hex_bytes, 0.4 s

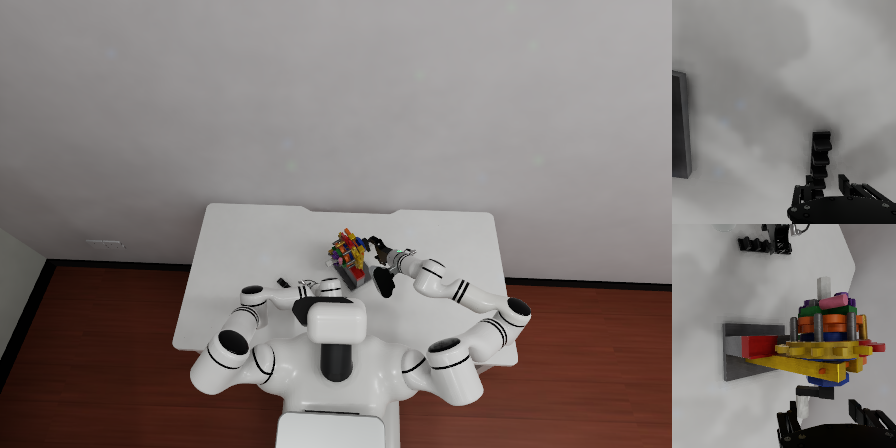R 109 1176 585, -36 72 59, -38 -70 61, 61. L -152 1325 483, -38 87 31, -66 -2 -75, 34. Camera 1373, -1 87 50, 100 2 0

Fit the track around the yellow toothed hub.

8008008008008008000007DC80D80D89F7EB8A75FF
